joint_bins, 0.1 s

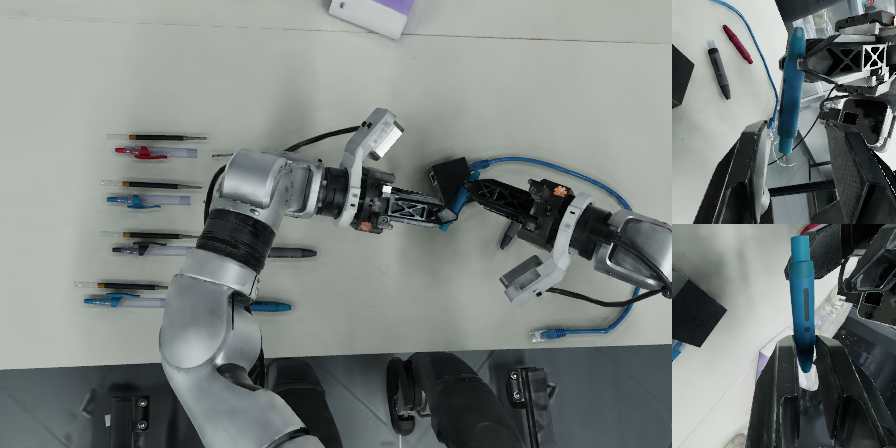R joints -72 -68 75 -22 -28 -5 15, 303 -9 114, 44 73 -52, -1 59 81, 10. L joints -56 44 -39 30 -76 61 -61, 280 24 103, -8 -99 -14, -40 -10 91, 32. Camera 133 212 701, 21 -13 -97, 3 -99 14

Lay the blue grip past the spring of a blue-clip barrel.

128 128 128 127 128 128 128 0 128 128 128 128 128 128 128 95
